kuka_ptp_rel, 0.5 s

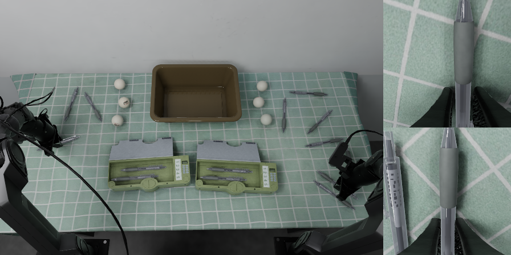R joints -43 103 -43 4 34 -94, 199 -473 12, -1 0 -100, 76 -65 0, 10. L joints 28 123 -75 -7 48 -79, 355 447 13, 1 -7 -100, 94 33 -2, 15. Camera 4 12 871, 42 -2 -91, -2 -100 1

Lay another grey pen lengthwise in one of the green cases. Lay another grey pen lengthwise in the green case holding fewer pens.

R: PTP_REL {A1 -0.30, A2 -0.61, A3 -0.55, A4 -0.05, A5 1.19, A6 0.03}
R: GRIP(2.6)
L: PTP_REL {A1 -0.01, A2 -0.24, A3 -0.13, A4 -0.04, A5 0.06, A6 -0.47}
L: GRIP(2.5)
